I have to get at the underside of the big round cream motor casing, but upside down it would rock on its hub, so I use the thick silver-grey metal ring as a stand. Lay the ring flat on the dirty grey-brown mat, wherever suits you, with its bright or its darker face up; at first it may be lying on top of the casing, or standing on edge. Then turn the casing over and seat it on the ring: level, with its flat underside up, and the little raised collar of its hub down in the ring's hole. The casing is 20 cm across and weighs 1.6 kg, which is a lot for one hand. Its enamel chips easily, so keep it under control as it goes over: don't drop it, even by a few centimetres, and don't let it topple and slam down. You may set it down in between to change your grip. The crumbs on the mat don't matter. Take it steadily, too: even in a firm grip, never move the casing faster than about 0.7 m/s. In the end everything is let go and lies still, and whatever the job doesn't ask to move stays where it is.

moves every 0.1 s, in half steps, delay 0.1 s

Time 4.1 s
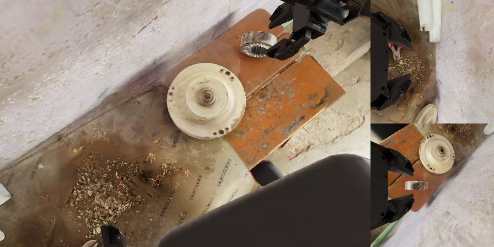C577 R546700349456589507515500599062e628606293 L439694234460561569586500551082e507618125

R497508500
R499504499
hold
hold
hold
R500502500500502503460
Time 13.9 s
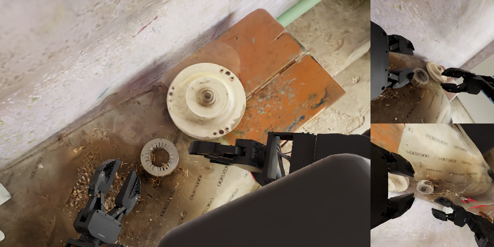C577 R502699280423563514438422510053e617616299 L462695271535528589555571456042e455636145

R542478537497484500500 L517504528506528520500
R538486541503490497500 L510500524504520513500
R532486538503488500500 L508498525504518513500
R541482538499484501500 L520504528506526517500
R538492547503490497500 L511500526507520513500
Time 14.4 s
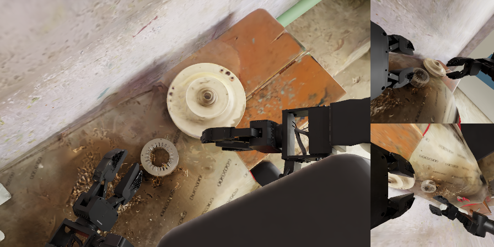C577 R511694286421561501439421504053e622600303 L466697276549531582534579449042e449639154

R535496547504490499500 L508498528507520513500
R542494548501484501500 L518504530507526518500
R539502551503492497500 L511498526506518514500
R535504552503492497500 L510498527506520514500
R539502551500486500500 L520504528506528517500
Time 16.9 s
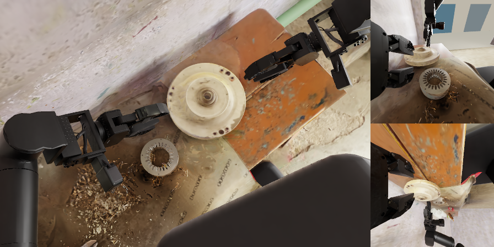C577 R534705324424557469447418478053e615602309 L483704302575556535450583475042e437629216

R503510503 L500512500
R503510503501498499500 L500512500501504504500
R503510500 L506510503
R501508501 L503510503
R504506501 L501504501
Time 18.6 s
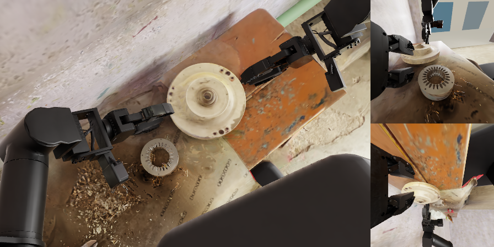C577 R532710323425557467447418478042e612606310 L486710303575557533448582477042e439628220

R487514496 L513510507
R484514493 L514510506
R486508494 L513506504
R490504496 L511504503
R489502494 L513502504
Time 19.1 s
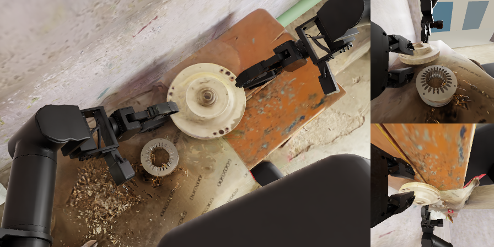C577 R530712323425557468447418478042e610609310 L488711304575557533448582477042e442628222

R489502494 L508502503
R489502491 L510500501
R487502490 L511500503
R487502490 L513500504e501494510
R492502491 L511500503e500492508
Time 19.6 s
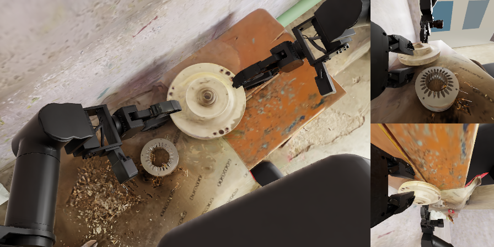C577 R528712322425557468447418478042e610609310 L490711306575556534448583477042e442628223

R494502494 L501504496
R497502494 L497504497
R497502494
R497502494
R497502494
R499502496
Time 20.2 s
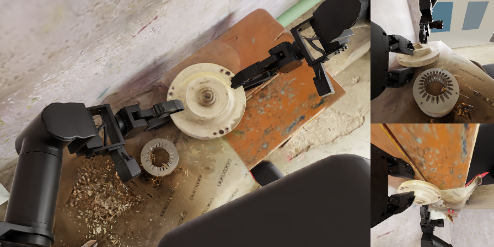C577 R527712322425557468447418478042e610609310 L491711305575557533448582477042e442627223

hold
hold
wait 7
R500500497500500500460 L500504500500502500460
R500498497500500500460 L500508500500502500460
R500490500500500500467 L500498500499502501467
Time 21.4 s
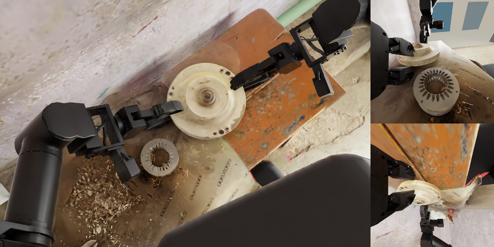C577 R527713322425557468447418478030e610609310 L490712305576557533448582477031e442628223

R500484500500500500471 L501488501500500503471
R497468500497496508471 L501470496504496493471
R497452503493492518471 L503454492509494483470
R491430506491492520490 L500432489511490477490
R490420507491494520474 L499412490513490476490
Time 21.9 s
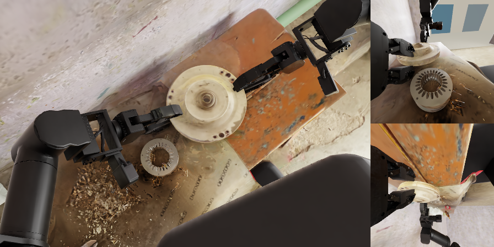C577 R528706319423551461453414479027e611607310 L490707302577552536453585477029e438629215

R486406494491494523474 L497400477513490476472
R482400484493494521475 L493394467513490479473
R477398472491492523490 L492394455514492477474
R473398465490492524490 L487398448514492477475
R472406457490492521490 L486404441514490477476
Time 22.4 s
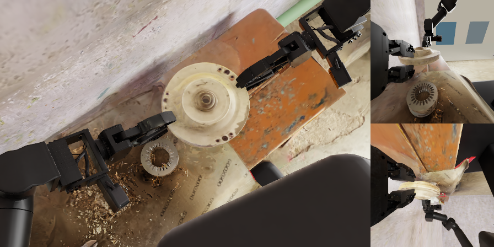C577 R525686313420535452469406483024e614601310 L487687291581536546469593481025e430630193

R473408453490492521490 L486406438514490477490
R472414446489492523490 L485410431514492477490e476472399
R472418443487492521490 L483412426516492479490e479464400
R469422438487492521490 L483416424516492479490
R471424436487492521490 L482420422516492479490
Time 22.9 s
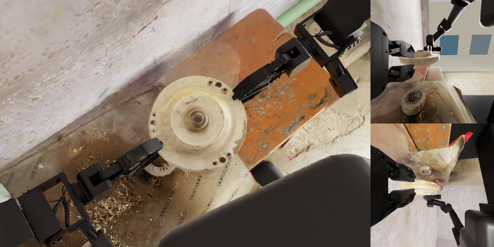C577 R519669298420519444484402490023e617597310 L482670273581519555484598489023e425624169

R476438450487494518490 L488436439513492482490
R482452467490496516490 L493452459511494486490
R486466480493498513490 L497462475509496489490
R487470484493498510490 L497466480509498492490
R490474487494498508490 L499468484509498492490
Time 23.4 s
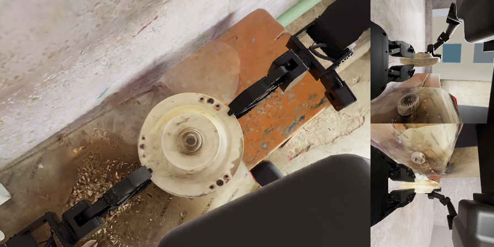C577 R516662289421508439494400496022e618597309 L479662262579508560494600494022e424617155

R490474490494498508490 L500470489509498492490
R492476491496500507490 L500470492507498493490
R492478494496500507490 L500472492507500493490
R492478494496500507490e503508494 L500472494507500493490
R493478496496500507490e503510494 L501474496506498494490
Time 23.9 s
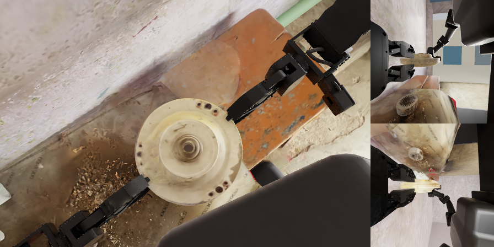C577 R515660287421504438496400498022e618598309 L478660259579504561497600497022e424615152

R492478497496500507490 L500474494506498494490
R492478497496500507490 L500472497507500493490
R493480499497500506490 L501474501506500494490
R496482501 L501478504504500496490
R494482503 L501478504504500496490
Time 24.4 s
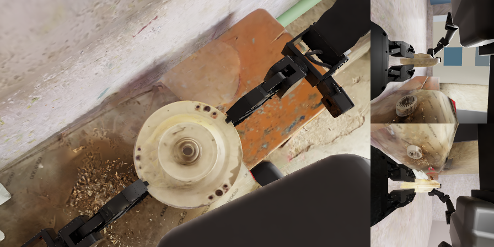C577 R515659286422503438498400499022e618599308 L478660257578503562498600498022e424614151

R494482503 L501478504504500496490
R494482503 L501478504504500496490
R496486501 L501482504
R497490500 L503486503
R497494500 L504490501
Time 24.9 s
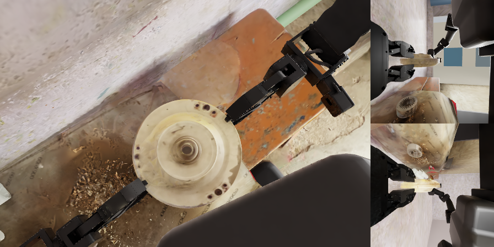C577 R514658286422501438499400499022e618599308 L478658258578502562498600499022e424613151

R497496500 L504492501
L503494500
L503496500
L503496500
L503496500
L503496500
L503496500
L503496500
L503496500
L503496500
L503496500
R499498499493500496490 L504496501494500494490
R499498499487500490490 L504496501489500489490
R496502499480500486490 L503498500480500483490
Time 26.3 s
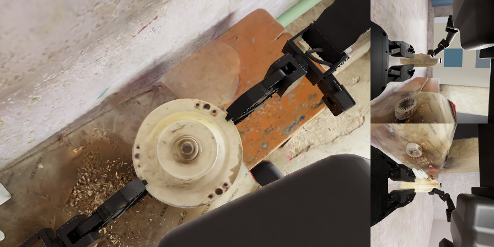C577 R514657286422501438496400504022e617599309 L478657258578501562502600495022e424614151

R496504499476500482490 L504500501476500479490
R496504499473500479490 L504500501473502476490
R496502499470500476490 L506500503472502474490
R497502497470498476490 L506498503470500476490
R499502496469498477490 L507498501470500476490
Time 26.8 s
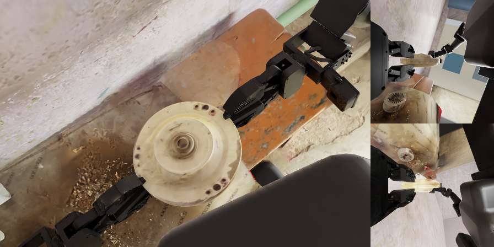C577 R514657287421501438477407528022e614602310 L478657258578501563522593471022e423615154

R497504494469498477490 L506498500470502476490
R499504493468498476490 L504500499470502473490
R500502494468498476490 L507498499470502473490
R501504493469498477490 L508498497472502474490
R500504492469498477490 L508498497470502476490
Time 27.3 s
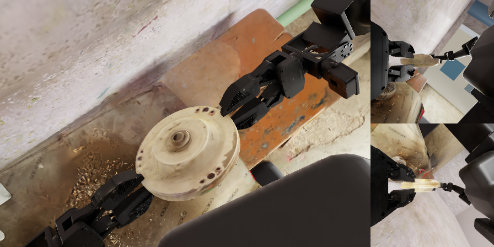C577 R514657287421501439459425551022e611605311 L478657258578501563541575448022e423615156

R501504490468498476490 L507498496469502474490
R503502489468496476490 L507498496470502473490
R504502487469496477490 L510498496472504474490
R504502487469496477490 L510496496470504476490
R504500484469496477490 L510496493470504476490
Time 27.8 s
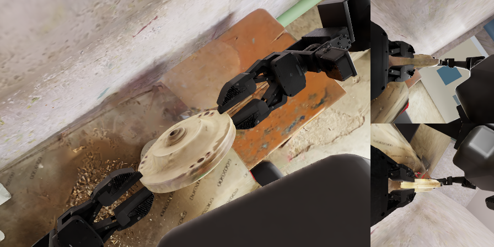C577 R513657288420501440447452570022e610605312 L477658259577501563555547431022e422614156

R506498483469494477490e514492494 L511496492472504474490
R506498483469494477490e517492492 L511496494472504474490
R506496483469496477490 L511494494473504476490
R506496483469496477490 L510494493473504476490e503492486
R504496484470496479490 L509494494473504476490e503492486
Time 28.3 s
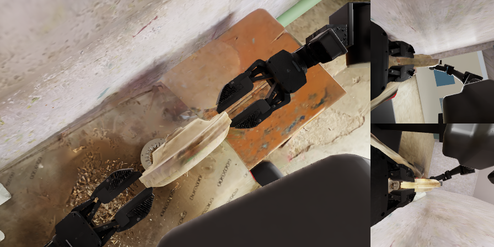C577 R513658288420501440440486579022e613602311 L477658259578501563562514423022e421611154

R503498486470494479490 L509496494472502477490
R500502486470494479490 L506500494472502477490
R497506486470496479490 L501506496470504476490
R494512489469496477490 L499512499472504474490
R493514490470496479490 L496514499473504476490
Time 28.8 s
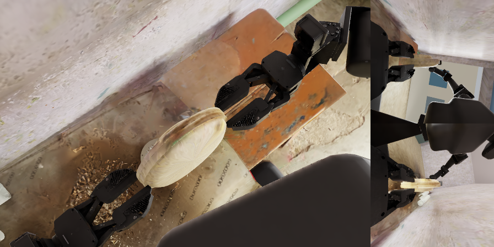C577 R512660288420502440441521578022e614599311 L476660259577502563562479425022e421609152

R489518491472496477490 L494518500472504477490
R486522491472496477490 L490522501470502479490
R484526493472496477490 L487526501472502477490
R483528491470496479490 L487530501472504477490
R482530496470496479490e483522503 L486532503472502477490
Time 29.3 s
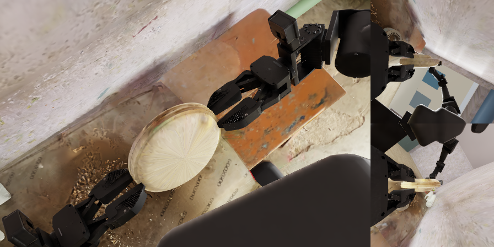C577 R508668289420504440451553569022e611601313 L472667260577503563555446436022e420610154

R480530497472496477490e482524501 L486532503472502480490
R480530497472496477490 L486532503472502477490
R480530497470496479490 L484530504472502477490e504522518
R480530500470498479490 L484530504472502477490
R479528501472498477490 L484526507473500476490
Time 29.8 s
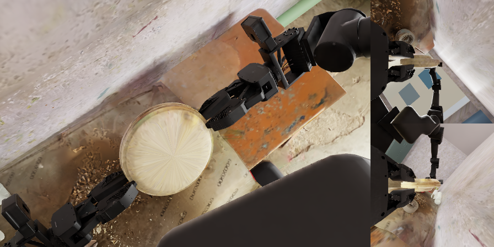C577 R503677290421506439466579551023e606605314 L467677261577507563543421456022e420613159

R482528499472498477490 L486526506473500476490
R483524500473498482490 L486522506475502477490
R489512497483498489490 L493510504486502486490
R492508497484498490490 L496506504487500487490
R492510497480498489490 L494506503485500484490
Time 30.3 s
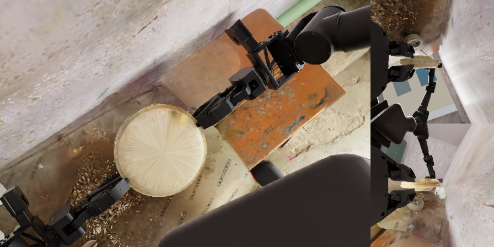C577 R500683291421508439482592535023e599609316 L464684262577508563530408475023e420617164

R490510496480498489490 L494508503485502484490
R494502497489498494490e492512497 L497500503492502489490
R494500497489500494490e493512496 L499498504492500489490
R493502496484500493490 L497500503489500486490
R493504496482500490490 L497500503487500484490
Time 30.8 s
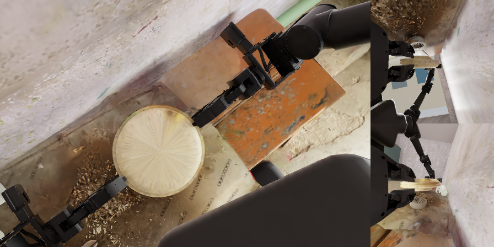C577 R499687291421509439493597523023e596611316 L463687262578509562521403488023e420618168

R494500497484498490490 L497498503490500487490
R493498499482500490490 L499496504487500484490
R493500499479500487490 L499498504483500483490
R496500499482500490490 L499496504485500484490
R496496499486500491490 L499492504490500487490
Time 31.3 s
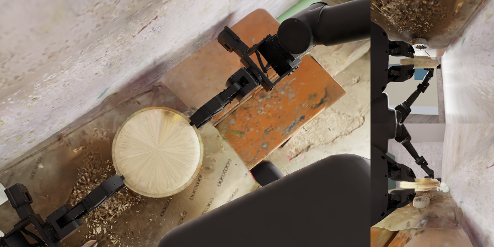C577 R498688291422509438505600508023e592613317 L462688262578510562510401504023e420619171

R497494497492500497490 L500490503497500492490e506510503
R497492497 L501490501e506508497
R497492497 L501490504
R499492496 L503490503
R499492496 L503490503
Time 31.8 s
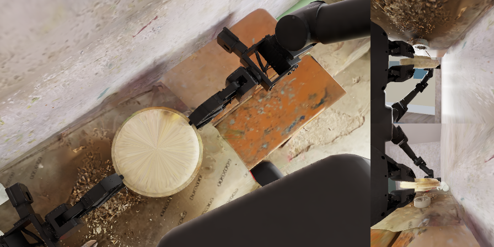C577 R498688291422509439507600505023e591613317 L462688262578510562507400506023e421620172

R499492496 L501490501
R499492496 L501490501
R499494496 L501492501
R499494496 L501492501
R497496497 L503494503
R497496497 L503494503
R497496497 L501494501
R497496497 L501494501
R499496496 L501494501
R499496496 L503494503
R499496496 L503494503
R499496496 L501494501
R499520496 L503516500
R499538496 L503536500
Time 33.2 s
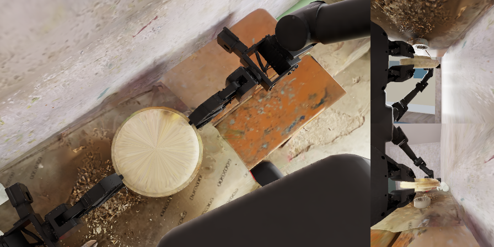C577 R497689292422508439506600505023e590614317 L461689262578509562507400505022e421621173

R501538496 L506536500
R503532494 L506530500
R499528496 L503526500
R500524494 L504522499
R500514494 L506512500
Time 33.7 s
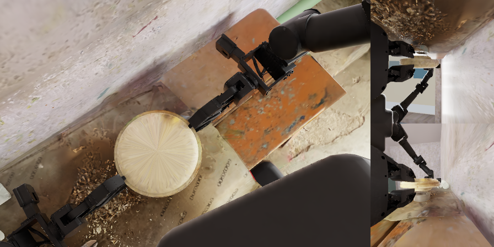C577 R498697291422508439507600505023e585619315 L461697262578509562507400505022e424625178

R500510494 L504508501
R499512496 L503510500
R500510494 L503508500
R500508494 L503506500
R500508494 L503506500
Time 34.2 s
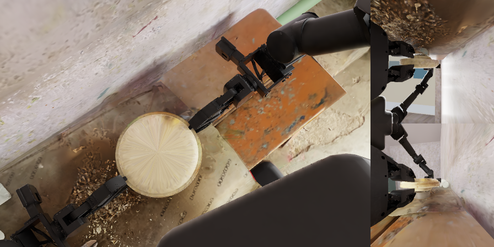C577 R498700292421508439507600505023e583621314 L461700262578509562507400506022e425627180

R499506496 L503504500
R500506494 L503504500
R500508494 L503506500
R500506494 L503504500
R500504494 L503502500
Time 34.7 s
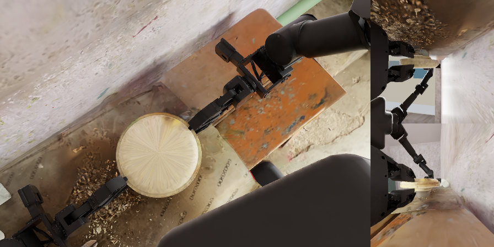C577 R497701291421508439506600505022e582622313 L461702262578508562506400505022e426628181

R501502496 L504500501
R501502496 L504500501
R501502496 L504500501
R501502496 L504500501
R501502496 L504500501
R501502496 L504500501
R501502496 L504500501
R501502496 L506500500
R501502496 L506500500
R501502496 L504500501
R501502496 L504500501
R501502496 L504500501
R503502497500498500516 L503498500500500500516
R504500499500498500516 L501496499500500500516
R514498506500498500513 L492496489501500499514
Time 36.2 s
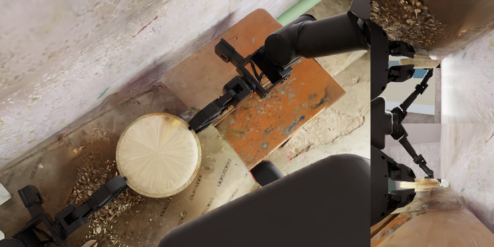C577 R497701291422507438505600504030e582622314 L462701263578507562506400505031e425628180

R528502520501500499506 L477500477500500500506
R545490528 L466492463
R555478536 L458478455
R552460524 L465460453
R545448509 L479450456
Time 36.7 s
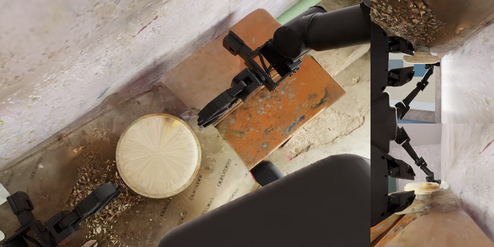C577 R504695295422506438505600504037e587617315 L457694257578505562504400503037e423624176

R537454506 L486458463
R527466507 L487472467
R517486503 L493492479
R513500504 L493506484
R510508504 L496512487
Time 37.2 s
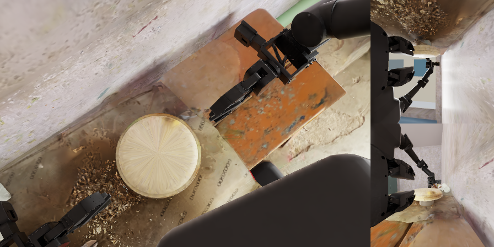C577 R509686295422506438504600504037e595611317 L455686253578505562504400503037e419617168

R510508507 L497512489
R510508507 L497512489
R508508506 L497512489
R506506503 L496510490
R504504501 L497508492
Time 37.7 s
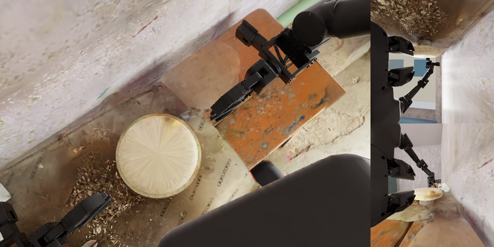C577 R509687296422507438505600504037e595610317 L455686252578506562505400504037e419617168

L499506496
hold
hold
hold
hold
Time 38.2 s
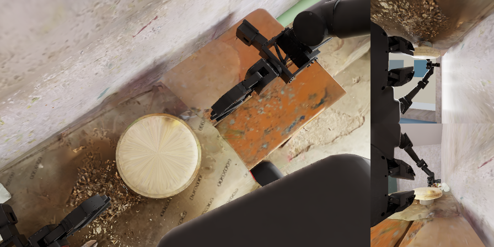C577 R509687296422507438505600505037e595610317 L454687252578507562505400504037e419617168

hold
hold
hold
hold
hold
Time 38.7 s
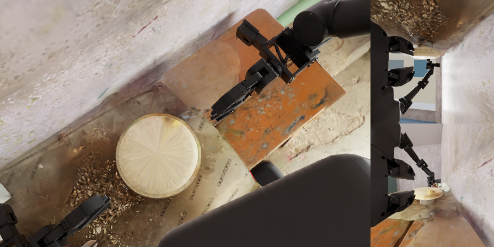C577 R510687296422507438505600505037e596610317 L454687252578507562505400504037e419617168

hold
hold
hold
hold
hold
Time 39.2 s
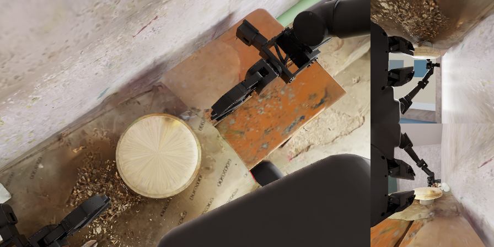C577 R510687296422507438505600505037e596610317 L454687252578507562505400504037e419617168

done
